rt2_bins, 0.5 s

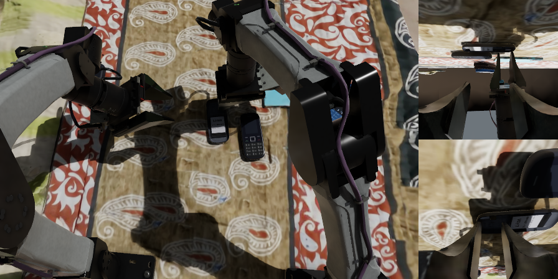R 386 15 24, -7 -1 -100, -99 -16 7, 26. L 327 136 85, 10 -58 -81, 98 18 0, 52. Camera 57 -2 646, 35 6 -94, 8 -100 -4

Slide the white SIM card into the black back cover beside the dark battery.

0 126 127 114 124 135 128 178 128 128 128 128 128 128 103
